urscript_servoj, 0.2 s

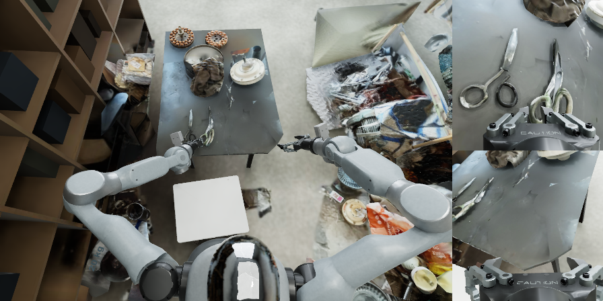R joints 76 46 -134 98 120 -13 -18, 567 -207 137, 43 47 -77, 53 -82 -21, 100. L joints 143 39 -85 -100 -143 -7 -28, 604 190 22, 64 -21 -74, 18 -90 40, 20. Camera 65 36 1211, 38 2 -92, 6 -100 0
servoj([1.3234, 0.8012, -2.3429, 1.7031, 2.1009, -0.2289, -0.3155]) # right
rq_move(3) # right
servoj([2.4952, 0.6762, -1.4758, -1.7539, -2.4956, -0.1179, -0.4962]) # left
rq_move(205) # left

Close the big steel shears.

rq_move(0) # right
servoj([2.4560, 0.6327, -1.4741, -1.8128, -2.4931, -0.1059, -0.5272]) # left
rq_move(207) # left
